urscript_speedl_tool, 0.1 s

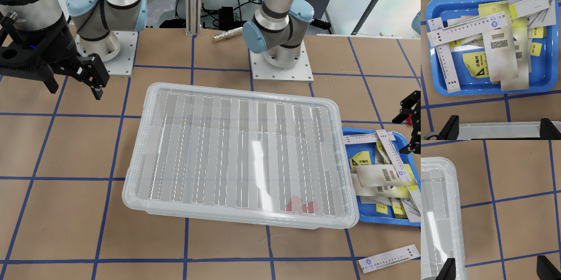R -243 450 354, 0 100 -2, -99 1 13, 88. L 525 579 353, 1 100 0, -14 0 -99, 88. Camera 830, 5 87 49, 100 -6 0

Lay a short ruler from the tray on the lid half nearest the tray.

speedl(in_tool([0.000, 0.000, 0.000, 0.00, 0.00, 0.00]), a=5) # right
rq_move(1) # right
speedl(in_tool([0.000, 0.000, 0.000, 0.00, 0.00, 0.00]), a=5) # left
rq_move(0) # left
